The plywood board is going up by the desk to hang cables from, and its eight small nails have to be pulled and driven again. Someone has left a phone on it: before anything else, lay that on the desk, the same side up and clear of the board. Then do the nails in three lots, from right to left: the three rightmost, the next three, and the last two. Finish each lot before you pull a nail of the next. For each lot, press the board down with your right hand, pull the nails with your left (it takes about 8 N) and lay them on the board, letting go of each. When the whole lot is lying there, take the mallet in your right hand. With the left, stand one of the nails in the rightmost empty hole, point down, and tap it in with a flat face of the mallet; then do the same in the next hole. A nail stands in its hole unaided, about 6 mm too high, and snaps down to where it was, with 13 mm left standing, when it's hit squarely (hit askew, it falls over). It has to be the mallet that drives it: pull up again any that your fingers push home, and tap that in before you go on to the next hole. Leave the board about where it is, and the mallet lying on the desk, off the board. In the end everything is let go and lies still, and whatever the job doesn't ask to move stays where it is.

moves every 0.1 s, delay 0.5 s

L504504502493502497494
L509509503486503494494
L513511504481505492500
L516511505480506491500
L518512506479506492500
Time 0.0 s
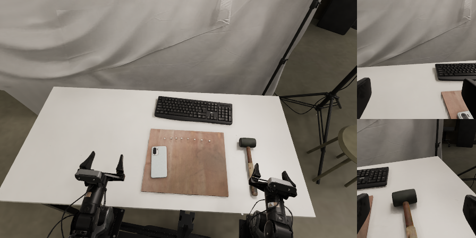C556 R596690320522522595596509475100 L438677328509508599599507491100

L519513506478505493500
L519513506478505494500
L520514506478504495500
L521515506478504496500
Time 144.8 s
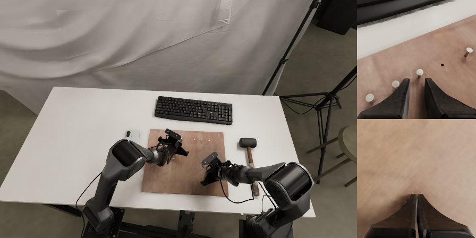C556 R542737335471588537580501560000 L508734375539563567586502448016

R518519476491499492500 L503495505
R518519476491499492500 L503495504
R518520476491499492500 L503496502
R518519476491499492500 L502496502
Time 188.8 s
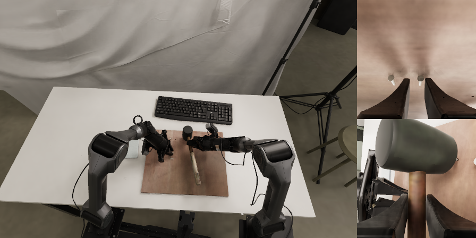C556 R519726362419552529555583506019 L493736357549587494506504600016

R520557476485503486490 L499501504
R514540484488503490490 L499501504
R509527490491503494490 L499501503
R506520494493503496490
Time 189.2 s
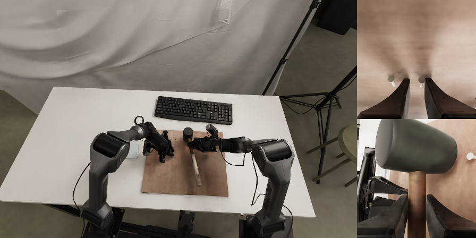C556 R519727362420553528556583506019 L494737357549587494506504600016

R502508498496502499490
R500499501498502501490
R498493504500502502490
R497491505501501503490
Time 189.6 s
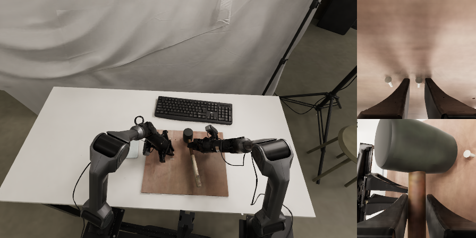C556 R519728362420553527556582507019 L494737358549587495505502600016

R495486506503500504490
R494482507504500505490
R493480507505500505490
R493480508505500505490
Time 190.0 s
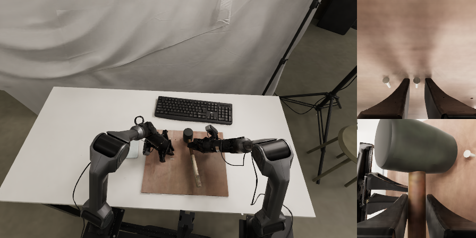C556 R519728362420553528556583505019 L494737358549587496505502600016

R493482507505499505490
R493484506504499505490
R493484506504499505490
R494484506504499504490
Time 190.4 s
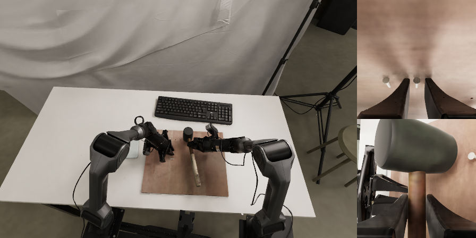C556 R519725363419551529555584507019 L494737358549587496505502600016

R494484507505499504490
R495487506504499504490
R495490505503499503490
R496492504502500503490
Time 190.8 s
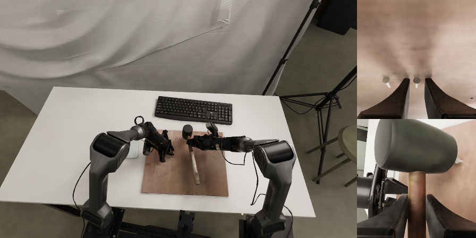C556 R518722364417548530552585509019 L494737358549587496505502600016

R497493504502500502490
R497493504502500502490
R497493504502500502490
R497494503
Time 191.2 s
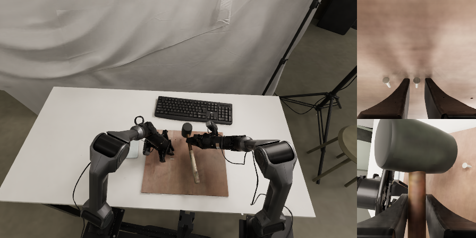C556 R517720364416546530551585511019 L494737358549587496505502600016

R497495502
R498497501
hold
hold
hold
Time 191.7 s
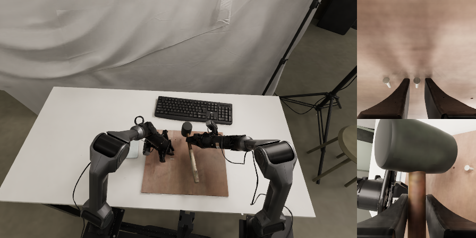C556 R517718365416545531550586512019 L494737358549587496505502600016

hold
L500500500500500500484
L500500500500500500484
L500500500499500500495
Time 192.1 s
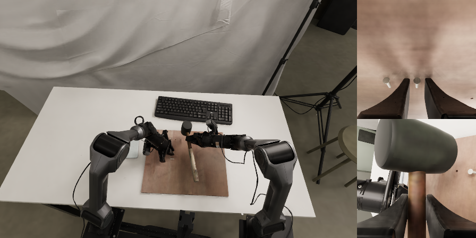C556 R516718366416544531549586512019 L494737358549587496505502600016

L500500500500500500495
L500500500500500500495
R512491498500505501490 L500489500
R524481496501510501490 L500478500
R536486493497515501490 L500479500511520500495
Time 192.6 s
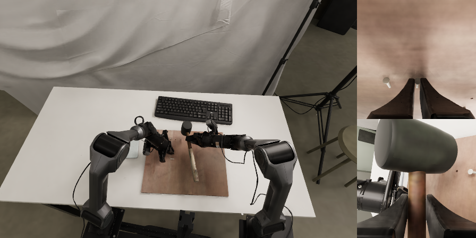C556 R516718366416544531549586512019 L494737358549587496505502600005

R544497492493518500490 L501484501523541499495
R533507494493514499490 L502490502532558499495
R519510497494508499490 L502492502535563499495
R508508499496504499490 L502492502536565499495
R505507499497502499490 L502492502536565499495
R505507499497502499490 L502488503531548503495
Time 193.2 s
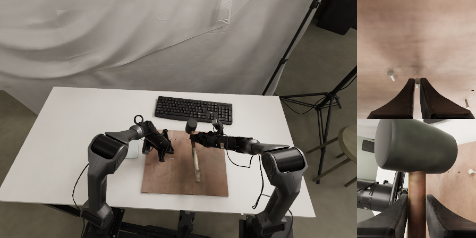C556 R526711363420542543548587506019 L494733358549587495530489595005

R505507499497502499490 L502485504526530507495
R504506499498502499490 L502484507523516509495
R503505499 L501485509522511510495
R502503500 L501487511522510510495
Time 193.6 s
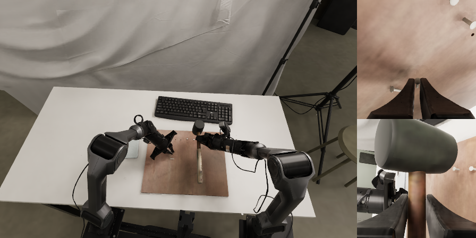C556 R528711363421542544549587503019 L495733359548588493577462552005

L501487512522509509495
L503487514523509508495
L504487516523509507495
L506487518523510506495
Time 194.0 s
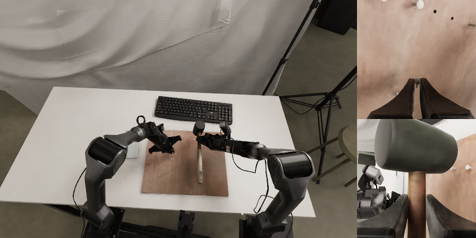C556 R529713362422544545549587500019 L497729360540591503590460517005

L507487520523510505495
L508487521524511504495
L509487522523511502495
L511488523523512502495
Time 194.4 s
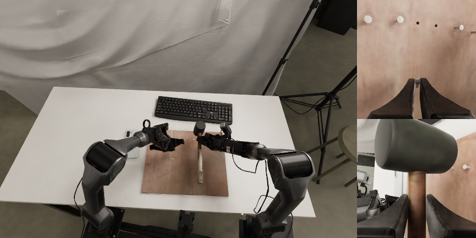C556 R529713362422544545549587500019 L498726362533592520594467498005

L512489524524513502495
L512494523523514503495
L512497522522514503495
L511500521522514504495
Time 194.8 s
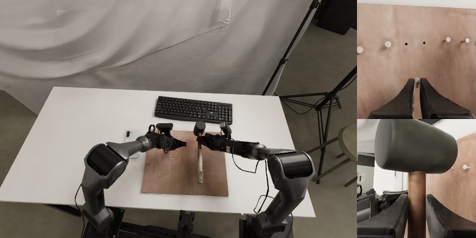C556 R529713362422544545549587500019 L501725366532588536594474479005

L512500520523513504495
L511502518522514503495
L510502515519513501495
L508501511514511500495
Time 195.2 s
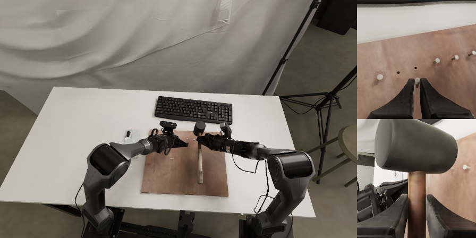C556 R529713362422544545549587500019 L504723372536578551591483461005

L505500506509507499495
L501500503505502498495
L499501501503500498495
L498502500
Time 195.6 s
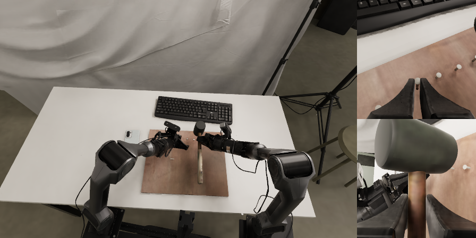C556 R529713362422544545549587500019 L508726376543567561583497445005

L499503499
hold
L501498501
L501496502
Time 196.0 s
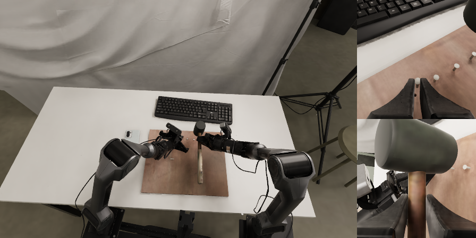C556 R529713362422544545549587500019 L509728376547563562580501439005

L501496503
L501496503
L502496503
L502496502
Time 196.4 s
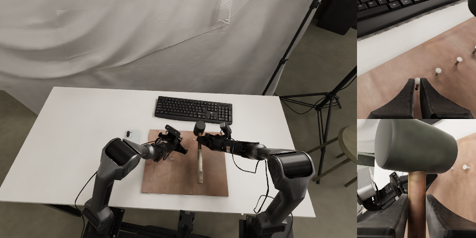C556 R529713362422544545549587500019 L508729375546563562580500440005

L501497501
L501498501
hold
hold
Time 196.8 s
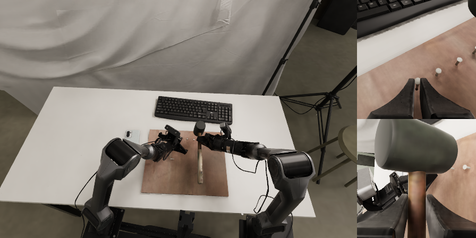C556 R529713362422544545549587500019 L508729376547563562580500440005

L499501499
L497503497
L496505496
L497507496
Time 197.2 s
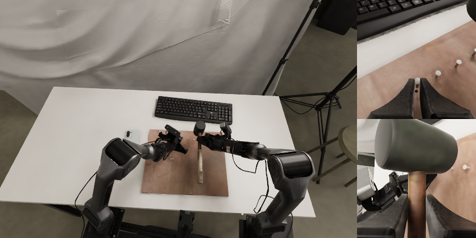C556 R529713362422544545549587500019 L509729376547562563580500440005

L498507498
L500506499
L500505500
L500505500
L501504501
L502504501
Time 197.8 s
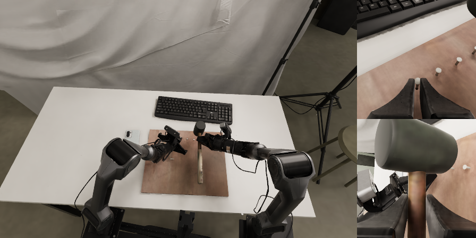C556 R529713362422544545549587500019 L508730375547561563580500440005

L502504502
L501505502
L501505501
L500506500
